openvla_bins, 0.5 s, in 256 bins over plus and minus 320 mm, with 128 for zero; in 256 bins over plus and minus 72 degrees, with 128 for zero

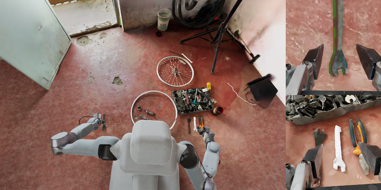R 586 324 1394, 4 -36 93, 100 6 -2, 57. L -436 293 1489, -3 16 99, 100 -9 4, 50. Camera 1557, 0 -40 -92

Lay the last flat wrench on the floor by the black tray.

128 128 128 128 128 128 145 128 132 135 127 129 128 109
